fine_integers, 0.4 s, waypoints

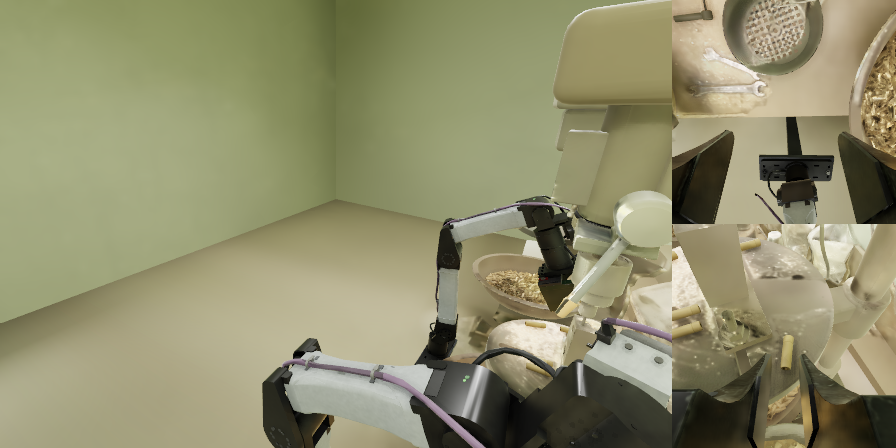R 324 -148 447, 35 92 -14, 94 -35 3, 22. L 271 362 320, 48 -1 -88, 1 -100 2, 87. Camera 215 -546 799, -55 75 -36, 80 59 0
32359,-14810,44746,-15866,-11291,-14007,2244,27140,36222,32025,30333,277,7716,8700

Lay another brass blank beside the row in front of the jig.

32823,-14192,45022,-15572,-11295,-14030,2316,27133,36219,32038,30331,276,7721,8700
